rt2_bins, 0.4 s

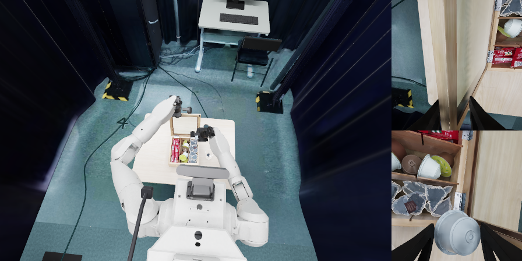R 593 24 146, 20 47 -86, 95 14 29, 52. L 686 182 281, 11 0 -99, -99 -4 -11, 32. Camera -16 20 1446, 45 2 -89, 7 -100 2

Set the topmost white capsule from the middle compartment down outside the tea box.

0 150 99 129 144 116 141 117 128 128 128 128 128 128 166
